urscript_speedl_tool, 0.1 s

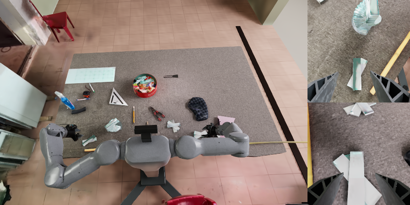R 384 1306 434, -55 81 20, 31 -2 95, 51. L -585 1178 388, 32 90 29, 67 1 -75, 50. Camera 1360, -2 87 49, 100 2 0

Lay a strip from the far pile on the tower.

speedl(in_tool([-0.005, -0.006, 0.007, 0.00, -0.05, 0.03]), a=5) # right
rq_move(102) # right
speedl(in_tool([-0.017, 0.003, -0.006, 0.00, -0.01, -0.03]), a=5) # left
rq_move(101) # left
